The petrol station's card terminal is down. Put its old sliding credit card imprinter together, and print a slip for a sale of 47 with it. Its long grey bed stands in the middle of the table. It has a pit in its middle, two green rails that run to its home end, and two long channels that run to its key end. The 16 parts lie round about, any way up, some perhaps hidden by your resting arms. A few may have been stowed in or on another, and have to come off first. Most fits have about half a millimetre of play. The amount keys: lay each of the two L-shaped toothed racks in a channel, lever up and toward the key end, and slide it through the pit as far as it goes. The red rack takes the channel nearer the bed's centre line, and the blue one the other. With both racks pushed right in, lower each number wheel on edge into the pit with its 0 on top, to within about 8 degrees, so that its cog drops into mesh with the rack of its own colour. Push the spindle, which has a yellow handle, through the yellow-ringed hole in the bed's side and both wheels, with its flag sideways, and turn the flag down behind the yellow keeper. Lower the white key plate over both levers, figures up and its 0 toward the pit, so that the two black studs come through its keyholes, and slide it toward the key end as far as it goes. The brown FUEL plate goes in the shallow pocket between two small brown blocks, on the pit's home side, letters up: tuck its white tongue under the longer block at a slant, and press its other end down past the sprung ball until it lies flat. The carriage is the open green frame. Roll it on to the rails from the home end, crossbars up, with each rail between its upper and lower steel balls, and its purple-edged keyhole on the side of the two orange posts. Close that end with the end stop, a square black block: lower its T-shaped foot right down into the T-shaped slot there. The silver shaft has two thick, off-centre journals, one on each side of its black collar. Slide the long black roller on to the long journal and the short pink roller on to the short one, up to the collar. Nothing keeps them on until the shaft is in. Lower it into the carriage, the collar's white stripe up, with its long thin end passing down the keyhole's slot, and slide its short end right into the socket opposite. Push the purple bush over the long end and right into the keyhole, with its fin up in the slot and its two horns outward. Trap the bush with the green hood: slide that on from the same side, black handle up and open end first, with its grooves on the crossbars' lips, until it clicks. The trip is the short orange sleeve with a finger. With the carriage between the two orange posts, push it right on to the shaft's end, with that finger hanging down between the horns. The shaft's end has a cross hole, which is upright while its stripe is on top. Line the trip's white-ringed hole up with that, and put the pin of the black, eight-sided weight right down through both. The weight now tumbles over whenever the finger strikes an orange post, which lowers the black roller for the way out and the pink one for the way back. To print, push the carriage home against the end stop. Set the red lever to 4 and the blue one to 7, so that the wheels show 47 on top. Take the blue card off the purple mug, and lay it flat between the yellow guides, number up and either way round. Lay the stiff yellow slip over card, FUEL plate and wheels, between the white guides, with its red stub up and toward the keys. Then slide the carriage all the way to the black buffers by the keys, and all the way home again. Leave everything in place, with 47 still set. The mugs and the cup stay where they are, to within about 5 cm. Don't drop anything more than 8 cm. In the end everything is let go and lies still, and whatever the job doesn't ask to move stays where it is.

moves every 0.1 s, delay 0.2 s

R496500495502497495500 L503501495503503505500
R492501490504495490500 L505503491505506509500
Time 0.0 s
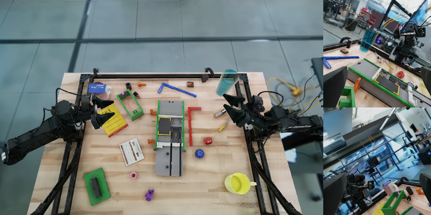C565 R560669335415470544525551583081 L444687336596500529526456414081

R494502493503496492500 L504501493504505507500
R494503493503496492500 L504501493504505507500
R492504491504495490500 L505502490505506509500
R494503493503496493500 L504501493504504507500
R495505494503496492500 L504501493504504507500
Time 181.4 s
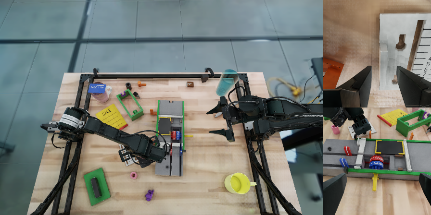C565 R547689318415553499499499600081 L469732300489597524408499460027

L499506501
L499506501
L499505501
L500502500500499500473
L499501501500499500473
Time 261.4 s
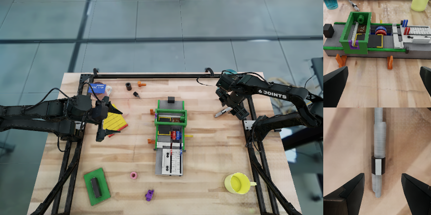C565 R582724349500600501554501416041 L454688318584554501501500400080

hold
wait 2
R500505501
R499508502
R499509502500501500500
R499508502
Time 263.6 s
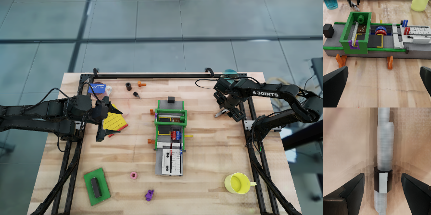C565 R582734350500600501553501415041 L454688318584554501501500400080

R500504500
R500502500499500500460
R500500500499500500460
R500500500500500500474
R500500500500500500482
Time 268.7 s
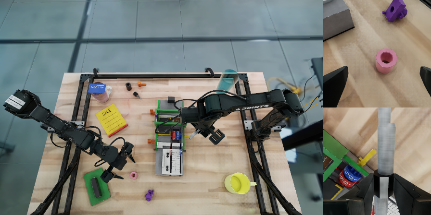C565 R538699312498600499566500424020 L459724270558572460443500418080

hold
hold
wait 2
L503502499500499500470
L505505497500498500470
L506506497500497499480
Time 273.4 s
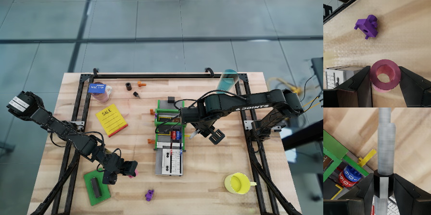C565 R538699312498600499566500424020 L465717266559571463425566506030

hold
hold
L505498500502500499490
L517493503506500496490
L534487507511501492490
L549482514517500489490
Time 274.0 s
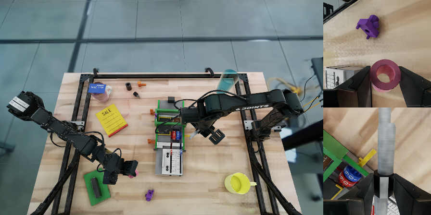C565 R538699312498600499566500424020 L467716266560571464426567508030

L559479519522500488490
L565478526525500489490
L567477532528500490490
L565478536529500492490
L560481539529499495490
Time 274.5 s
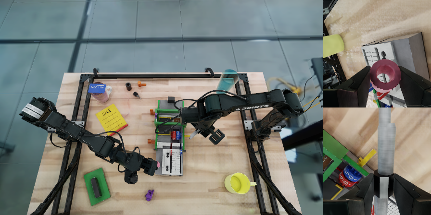C565 R538699312498600499566500424020 L496707277573568490439571536030

L552484539526499497490
L541487535523499498490
L530490528517499499490
L518495517511499500490
L507498507504500500490
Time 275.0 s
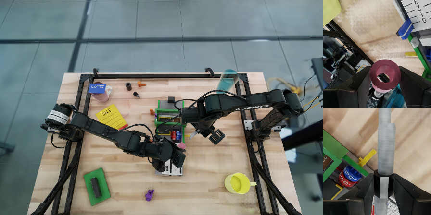C565 R538699312498600499566500424020 L520700295576562518442552563030

hold
hold
hold
hold
hold
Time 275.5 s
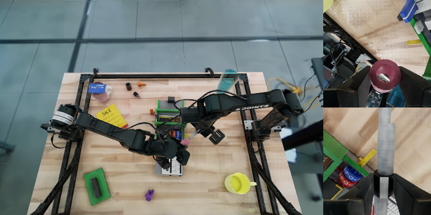C565 R538699312498600499566500424020 L522700296576562520442550565030

hold
L501500501500500501490
L503498503500500502490
L504498505
L503499504501501502490
L502500503
L503499503
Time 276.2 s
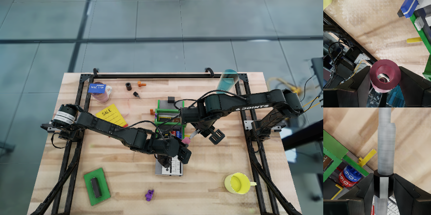C565 R538699312498600499566500424020 L523699298575563520441549565030

L504500503
L504501504
L504501503
L502500502
L502500502
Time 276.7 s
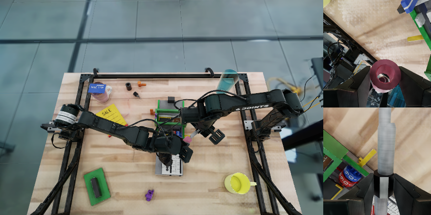C565 R538699312498600499566500424020 L524700299574564520441548565030

L503500504
L504501504
L503500504
L503500503
L504500503
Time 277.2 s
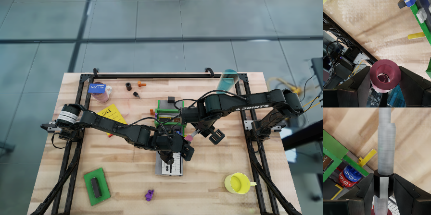C565 R538699312498600499566500424020 L526700301574564520441548565030

L504500504
L504500503
L504500503
L504500503
L504500504
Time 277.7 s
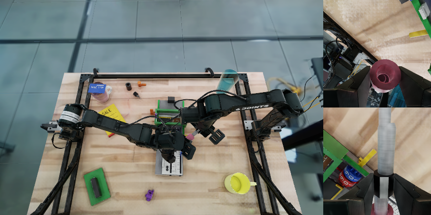C565 R538699312498600499566500424020 L527700302574564520441548565030

L504500504
L504500503
L504499504
L504500504
L504500503
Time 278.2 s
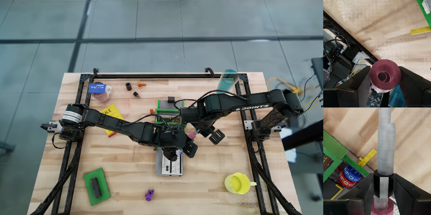C565 R538699312498600499566500424020 L529700304574564520441548565030

L504499504
L504499504
L505499504
L504500504
L504500504
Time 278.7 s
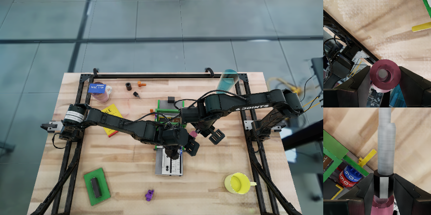C565 R538699312498600499565500424020 L531700305574564519441548565030

L504500503
L504500502
L502501501
hold
hold
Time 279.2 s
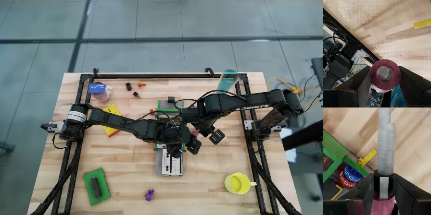C565 R539699312499600499565500424020 L533700306574564520441548565030

hold
L500499501500500500515
L500500501500500500515
L500501500500500500513
hold
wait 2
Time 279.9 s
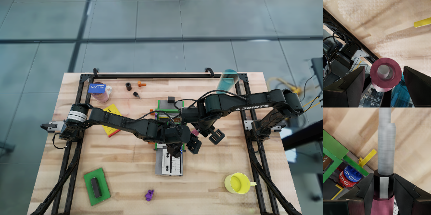C565 R538699312498600499565500424020 L533700307574564520441548565043

hold
L492494498
L485486496
L485488496500500500538
L489492498500500500538
L494496499500500500526
L498498500500500500508
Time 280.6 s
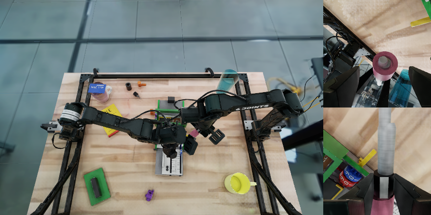C565 R538699312498600499565501424020 L528696305574564519442548566073

hold
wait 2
L497502499498499502500
L488505500493498505500
L476509499486496509500
L462512499480493514500
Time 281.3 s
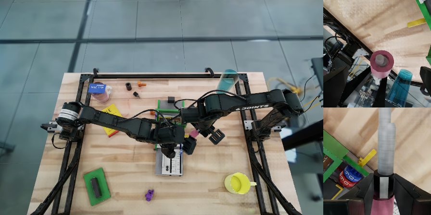C565 R538699312498600499565501424020 L525696305572567518439548563080

L450514499475489518500
L439512497472486522500
L431510494471483524500
L428505492472480526500
L428501491474478526500
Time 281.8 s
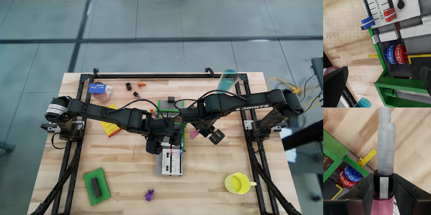C565 R538699312498600499565501424020 L499701304545589497414544527080

L432497490477478525500
L442494490482480522500
L456493492486484518500
L473496495492491511500
L490498498497497504500
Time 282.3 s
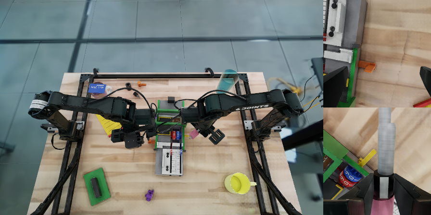C565 R538699312498600499565500424020 L468698299513596474402508482080

L498499499
hold
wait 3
L502501506500497501500
L508505522502491502500
L515509545504481503500
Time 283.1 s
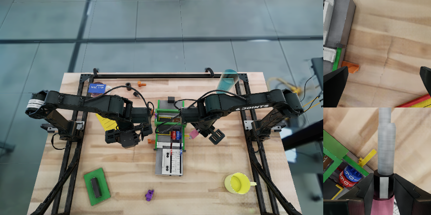C565 R538699312498600499565500424020 L466698299511595472402505478080

L518514568505473504500
L514518586506467506500
L505521598506463508500
L493523606506460509500
L479524607506460509500
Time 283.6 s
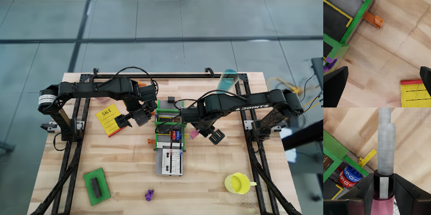C565 R538699312498600499565500424020 L472705334512598486423500436080

L467524602505461508500
L460523590505465508500
L458519574504470507500
L464515553502477506500
L476509532501486503500
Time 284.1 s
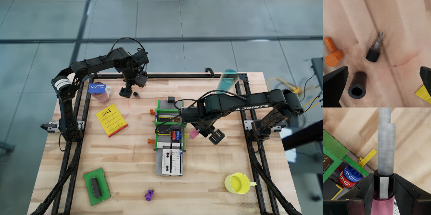C565 R538699312498600499565500424020 L456717381501600500476500403080

L491504512500495501500
L499501502
hold
hold
hold
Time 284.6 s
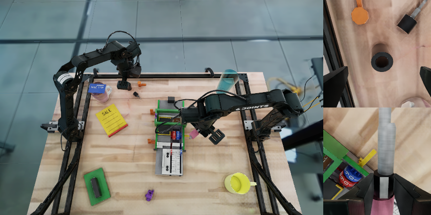C565 R538699312498600499565500424020 L450719389498600500488500401080

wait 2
L500504500500501500470
L499508501500502500470
L499510500500503500480
L500509500500503499495
L500508500
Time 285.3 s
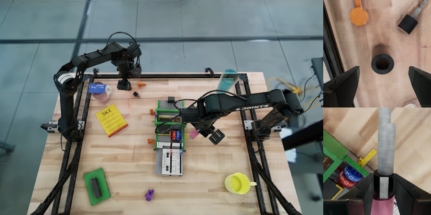C565 R538699312498600499565500424020 L450721389499600500486500401051

L500506501500502500500
L500505500
L500505500
L499506500
L499506500
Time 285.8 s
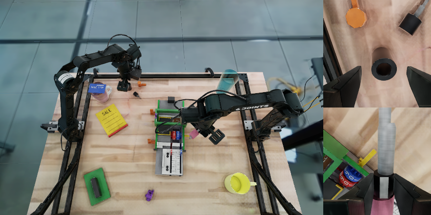C565 R538699312498600499565500424020 L450724389500600500483500401050

L500505501
L500505500
L499505500
L499505500
L499506500
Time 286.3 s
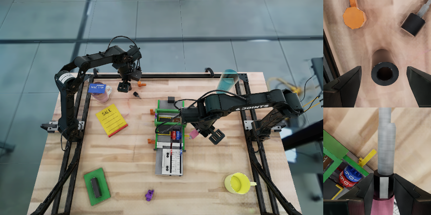C565 R538699312498600499565500424020 L450727389500600500483500401050

L500505501
L500505501
L499505500
L499504500500500500460
L499501500500500500460
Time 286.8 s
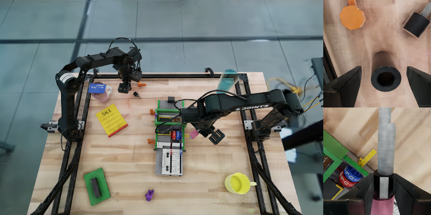C565 R538699312498600499565500424020 L450729389500600500483500401050

L500500500500500500462
L500500500500500500471
L500500500500500500471
L500500500500500500471
hold
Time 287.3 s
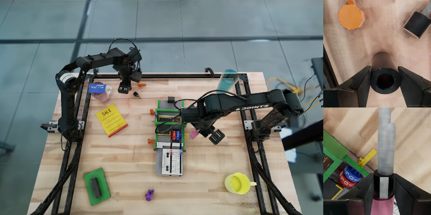C565 R538699312498600499565500424020 L450730389500600500483500401029

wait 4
R500500499500497500490
R500500495500493500490
R501499489500487500490
R501498483501481500490
R502498479501475500490
R504497475501470500490
R505497472501467500490
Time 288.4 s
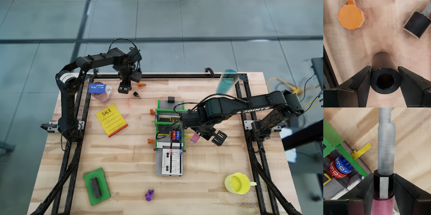C565 R539699306499600499583501444020 L450730389500600500483500401029

R506498469501465500490
R507498469501463500490
R509497469501462500490
R510497470502462500490
R511497471501464501490
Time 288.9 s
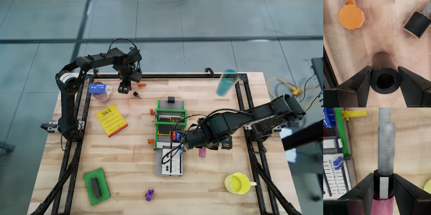C565 R542698291499600500600501503020 L450730389500600500483500401029

R512498473501466500490
R512498476501469500490
R511498480501473500490
R509499483501477500490
R506499487501483500490
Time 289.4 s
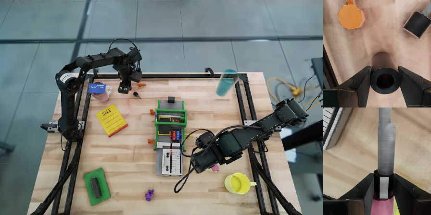C565 R548697279500600500583500556020 L450730389500600500483500401029

R504499493500490500490
R501500498500496500490
hold
hold
hold
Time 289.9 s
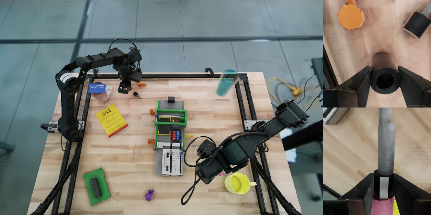C565 R550696275500600500572500569020 L450730389500600500483500401030

hold
L496487496
L492474492
L490464489
L489461487
L493476492
L497492497
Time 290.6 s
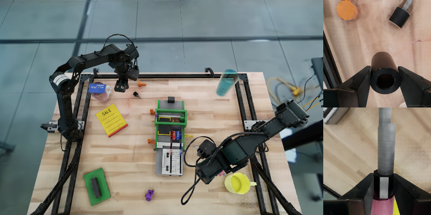C565 R550696275500600500572500569020 L446717385500600500483500401030

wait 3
L502500500500499499490
L508500500501499497490
L517501498501498493490
L527500496502497489490
L535498495502497486490
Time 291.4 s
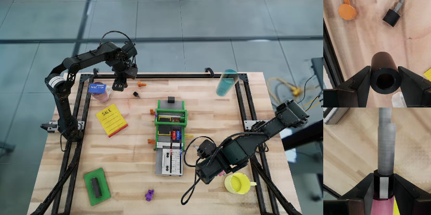C565 R550696275500600500572500569020 L449715384504600501484502401030

L542495493502497483490
L547492489501497480490
L552488485500497478490
L555484480498499476490
L557478475496500474490
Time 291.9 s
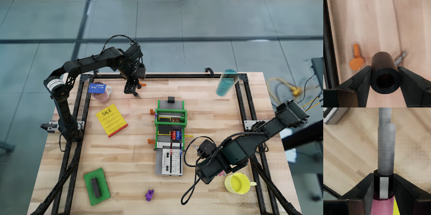C565 R550696275500600500572500569020 L470712380534594505492508401030

L555473469494502473490
L553469463493504473490
L549464457491507473490
L543460451490509473490
L535458447488512475490
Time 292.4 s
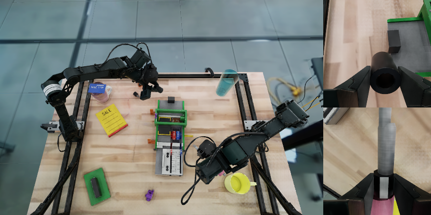C565 R550696275500600500572500569020 L498699364572569495491502400030

L527457444488514477490
L518457441488516479490
L510459441489517481490
L502461441489518483490
L496465444490518486490
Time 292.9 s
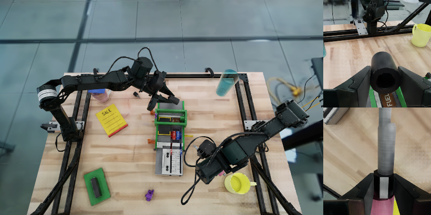C565 R550696275500600500572500569020 L511677336588532465466491406030

L491470449492518488490
L487474454493517490490
L485478459494516491490
L485482466496514493490
L486487473497511495490
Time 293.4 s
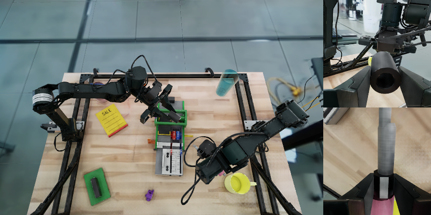C565 R550696275500600500572500569020 L507662312578507437438488422030

L489491481498508497490
L494495489499505498490
L498498496
hold
hold
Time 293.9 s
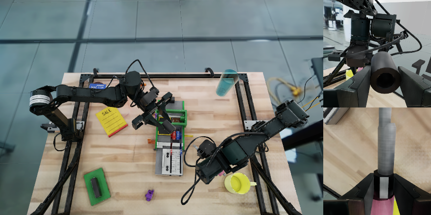C565 R550696275500600500572500569020 L503658303569500428428490431030

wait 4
L504504500
L514515501
L527530501
L535543500
L538552498
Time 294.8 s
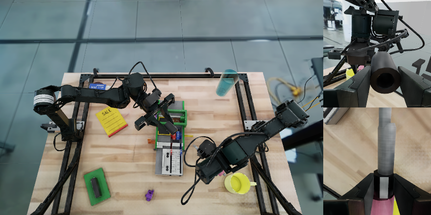C565 R550696275500600500572500569020 L508664303569500428428490431030

L535557497
L529555496
L520547496
L512530497
L505512498
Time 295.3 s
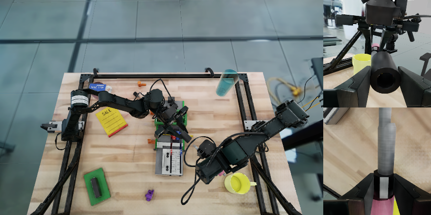C565 R550696275500600500572500569020 L523691302569501428428489431030

hold
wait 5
L501499499
L503499498501500501490
L504499498502500501490
L504498498502501501490
